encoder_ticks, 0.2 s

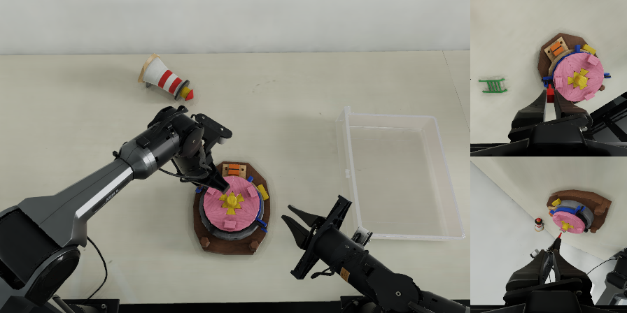R joints 62 42 -13 -88 18 -116, 182 -120 190, 69 59 -41, -72 50 -49, 15. L joints -38 105 -80 -2 66 1, 285 62 130, 3 -6 -100, -63 -78 3, 11. Camera 9 -10 834, 42 -1 -91, -1 -100 0
2754,2529,1903,1050,2257,732,15,1617,3237,1134,2026,2798,2061,11

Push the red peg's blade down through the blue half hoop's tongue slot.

2754,2529,1903,1050,2257,732,15,1620,3260,1121,2039,2814,2036,0
